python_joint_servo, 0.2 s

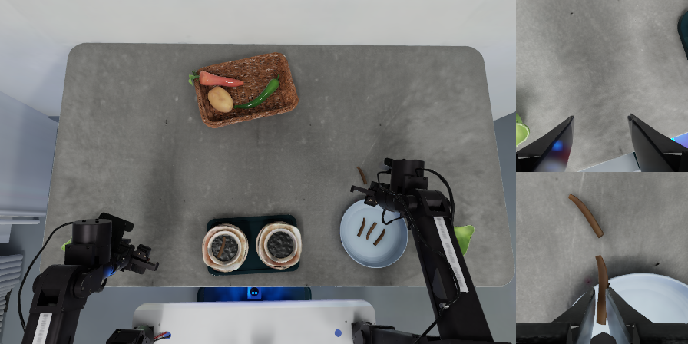R joints -5 103 81 -56 1 12, 372 -333 81, 17 -4 -99, -29 -96 -1, 9. L joints -3 76 67 -70 3 17, 251 280 144, 16 -7 -98, -35 -94 0, 44. Camera 303 -6 853, 18 -1 -98, -1 -100 1
right.servo_j([-0.093, 1.794, 1.410, -0.979, 0.021, 0.214])
right.gripper.move(0.009)
left.servo_j([-0.044, 1.320, 1.175, -1.229, 0.049, 0.304])
left.gripper.move(0.044)

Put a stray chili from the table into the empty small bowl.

right.servo_j([0.075, 1.664, 1.352, -1.054, 0.036, 0.226])
right.gripper.move(0.003)
left.gripper.move(0.045)
